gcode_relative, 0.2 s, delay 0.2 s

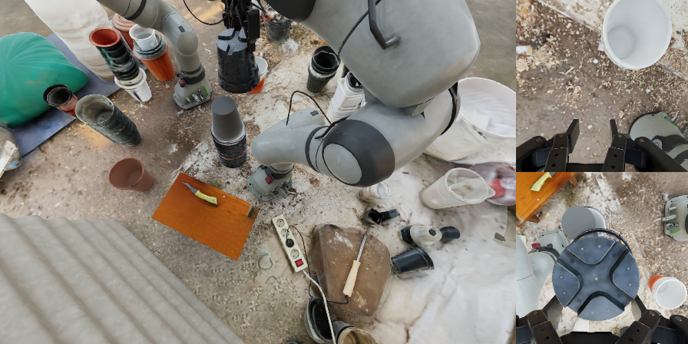R 31 -94 509, 0 0 -100, 24 97 0, 88. L 270 344 237, -16 -11 -98, -79 -58 19, 43. Camera -281 -524 863, 23 28 -93, 76 -64 0

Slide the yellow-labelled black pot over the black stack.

T1 G91 G1 X-26.7 Y-7.1 Z-6.0 A0.0 B0.0 C0.0 S73.3
T2 G91 G1 X-31.8 Y42.9 Z15.0 A0.8 B-0.5 C9.5 S53.3
